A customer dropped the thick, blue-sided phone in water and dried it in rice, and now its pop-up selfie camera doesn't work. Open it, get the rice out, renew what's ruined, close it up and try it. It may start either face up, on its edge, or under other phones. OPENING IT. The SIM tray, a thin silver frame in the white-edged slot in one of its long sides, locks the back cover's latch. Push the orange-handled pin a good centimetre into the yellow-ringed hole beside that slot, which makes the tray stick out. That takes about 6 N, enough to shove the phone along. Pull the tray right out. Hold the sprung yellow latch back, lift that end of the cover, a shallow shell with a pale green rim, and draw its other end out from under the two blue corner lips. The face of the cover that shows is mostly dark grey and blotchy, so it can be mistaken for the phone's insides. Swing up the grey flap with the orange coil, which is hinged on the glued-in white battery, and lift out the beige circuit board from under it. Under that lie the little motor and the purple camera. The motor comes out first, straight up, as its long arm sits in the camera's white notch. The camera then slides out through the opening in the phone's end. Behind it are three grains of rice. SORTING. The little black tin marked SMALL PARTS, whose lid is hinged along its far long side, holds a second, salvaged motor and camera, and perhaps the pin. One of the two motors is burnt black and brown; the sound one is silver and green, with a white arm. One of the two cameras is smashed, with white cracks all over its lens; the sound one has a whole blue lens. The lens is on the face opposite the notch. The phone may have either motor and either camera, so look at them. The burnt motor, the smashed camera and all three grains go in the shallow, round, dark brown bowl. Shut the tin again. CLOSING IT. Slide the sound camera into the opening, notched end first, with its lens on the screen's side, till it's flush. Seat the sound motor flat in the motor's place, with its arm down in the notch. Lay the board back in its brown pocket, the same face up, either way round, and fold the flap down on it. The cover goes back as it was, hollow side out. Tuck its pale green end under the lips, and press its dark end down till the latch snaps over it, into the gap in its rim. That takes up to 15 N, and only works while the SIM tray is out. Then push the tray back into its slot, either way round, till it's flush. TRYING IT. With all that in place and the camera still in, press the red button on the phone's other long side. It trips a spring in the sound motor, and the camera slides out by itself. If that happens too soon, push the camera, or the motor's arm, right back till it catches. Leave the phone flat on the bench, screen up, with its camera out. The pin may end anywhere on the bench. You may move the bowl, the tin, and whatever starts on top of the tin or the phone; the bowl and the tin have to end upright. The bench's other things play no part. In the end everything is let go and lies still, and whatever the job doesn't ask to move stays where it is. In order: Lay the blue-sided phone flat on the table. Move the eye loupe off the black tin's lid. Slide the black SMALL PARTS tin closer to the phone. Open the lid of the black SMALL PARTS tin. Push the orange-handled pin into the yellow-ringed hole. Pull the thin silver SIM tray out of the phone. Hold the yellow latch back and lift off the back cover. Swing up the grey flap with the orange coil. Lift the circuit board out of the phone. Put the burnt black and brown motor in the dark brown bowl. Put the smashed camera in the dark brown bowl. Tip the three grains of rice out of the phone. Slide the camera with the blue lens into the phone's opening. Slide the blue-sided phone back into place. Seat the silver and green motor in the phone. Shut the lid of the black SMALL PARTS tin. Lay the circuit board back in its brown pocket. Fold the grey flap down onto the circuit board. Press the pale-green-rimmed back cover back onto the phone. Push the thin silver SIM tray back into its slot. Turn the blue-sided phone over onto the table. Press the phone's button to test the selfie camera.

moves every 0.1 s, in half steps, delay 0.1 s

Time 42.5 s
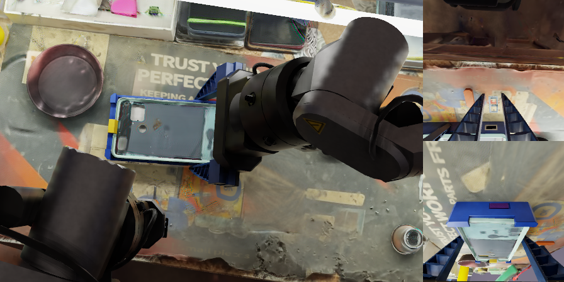C579 R492696290451587503494499400088e581630249 L469698264500600509400500505026e410604267

hold
hold
R502502500500500498514 L500476500
L500452500
R500500500500500500510 L498446529497464482500
L495456551491428467500
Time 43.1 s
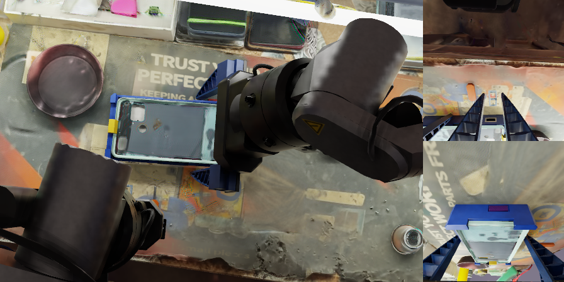C579 R492697290451587502493499400099e579630250 L469693264502600508400502501026e407602264

R488490502499500480500 L490468560484416462506
R478484503498500460500 L490474556480416462506
R467474507499496454500 L488484556475416465505
R471476506499496454500 L488492556469420466500e447536467
R480484505502498471500 L488502556463422467500e458542476
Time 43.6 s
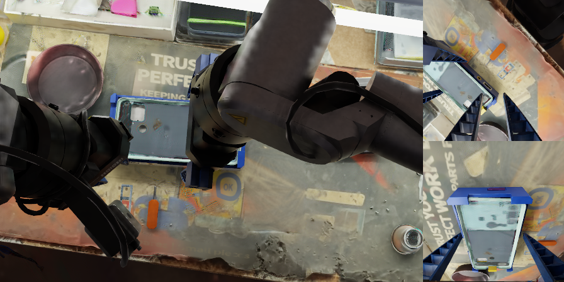C579 R489695290476597500493498400100e566623257 L468685278530595502430523432032e389604253

R490492503503500492500 L488508556459422466500
R503500504e496474499 L488516556455424468500
Re495470497 L486522557449426471500
R505496507 L489518534469458484500
R503498504 L494510511491488495500
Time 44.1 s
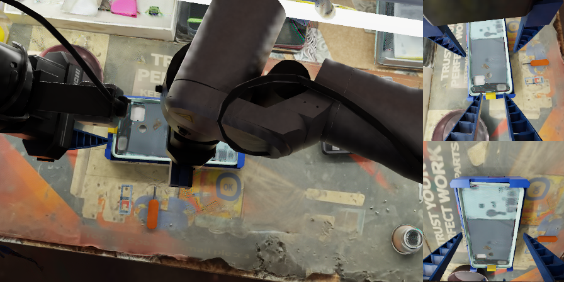C579 R487694290484599500493499400100e557617259 L466687291556583496491501400032e383612250

hold
hold
hold
hold
hold
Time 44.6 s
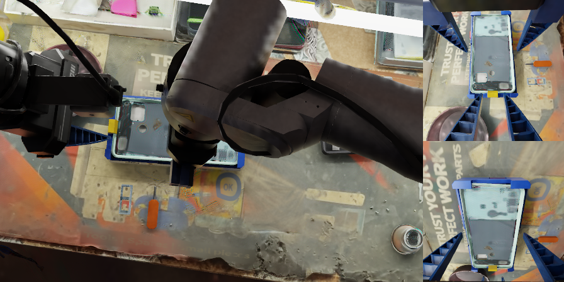C579 R487694290484599500493499400100e557616259 L465688291557582495494499400032e383613250

hold
hold
L498514500
L498528500
R500500502 L498526498
L497516496
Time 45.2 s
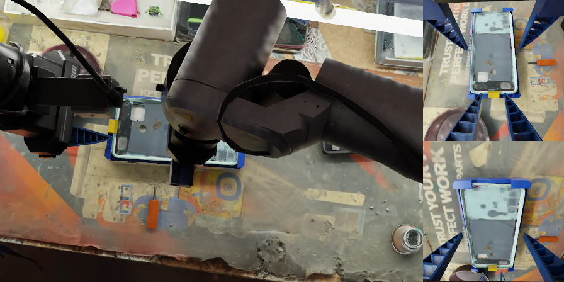C579 R487693291484599500493499400100e557616259 L465691292558582496494499400032e383614250

Re493480497 L498508498
R500500500500498500500e493478497 L498506498
R505498505502498498468 L500504498500500502475
R500500502500500500468 L500502498500500502476
R498500498498500500480 L500500498500500500487
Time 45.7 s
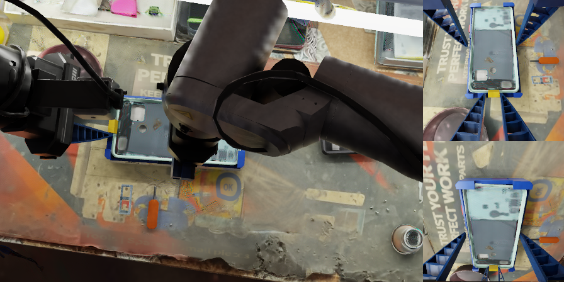C579 R487693291484599501494500400083e556613258 L465692292557582496494499400020e383614250

R498500498498500500491 L500500498500502500491
R498502498500500500491 L502500498500500500491
R498502500500500500491 L502500498500500500491
R500500500 L492500499
L482500501
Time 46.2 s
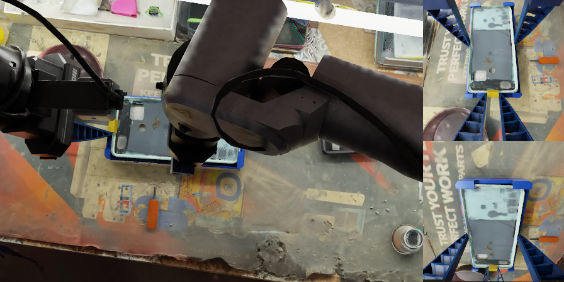C579 R487693291484599500493499400077e556613258 L465692292557582496494499400018e382614250

L484500500
L490500501
R502498500501500504490 L496500501
R502494500501500508490 L496500501
R502492500499500510490 L496502501
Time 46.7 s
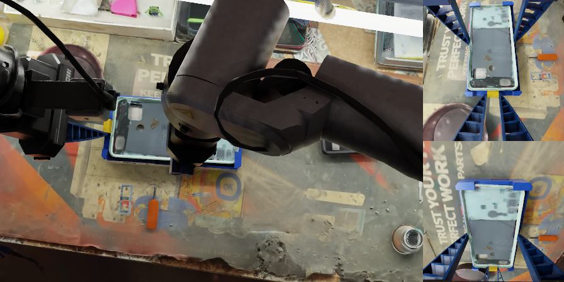C579 R486693291483599500494499400077e556613258 L463692292558582496494499400018e382614249

R500492500500500512490 L496502501
R500494500501500510490
R500496500501500506490e513492494
Re504490497 L502500500500500502514
L506500501500500500513
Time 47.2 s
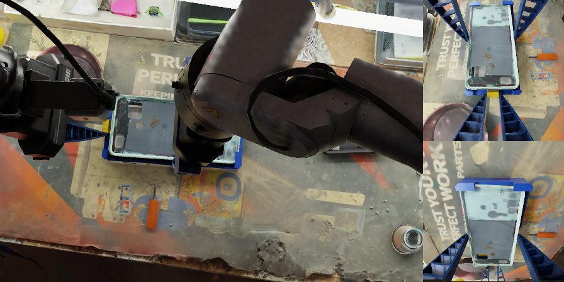C579 R486692291476597500494499400077e561613257 L463693292557582496494499400019e382614249

R492496501 L492476501500500500509
R482496501 L474452502
R482496501 L481460507
R490496499 L497486507
R496496501 L504498501
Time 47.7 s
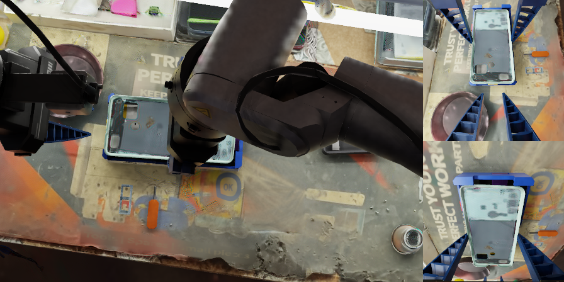C579 R485692291476597500494499400077e559613258 L459687292557582496494499400029e380612247

R496496501 L504498501
R496496501 L504498499
R496496501 L504498499
R496496501
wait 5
R500474500
R500448500
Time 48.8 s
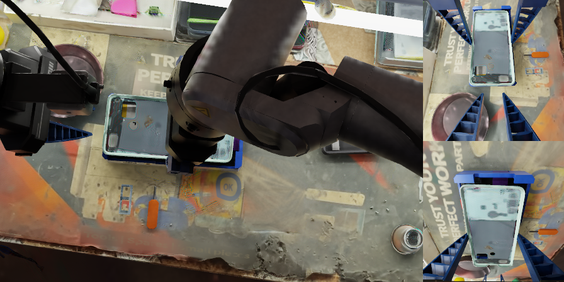C579 R484691291475597500494499400077e560612257 L460687292557582496494499400029e380612247

R534446459502500498490
R571458415501500496490
R590490394501498492490
R588512394501500492490
R584544397501500494490
